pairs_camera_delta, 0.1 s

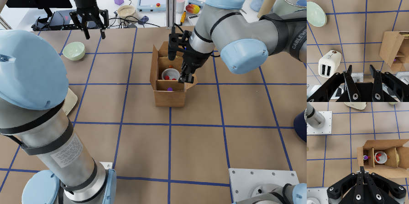R 105 -81 638, -18 47 87, 8 -87 49, 0. L -232 -263 693, 5 73 68, 99 3 -11, 62. Camera 775, -8 -49 -87

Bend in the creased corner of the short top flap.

R: position x=+5 y=+22 z=-1 grip=-1 | L: position x=+0 y=+0 z=+0 grip=-1
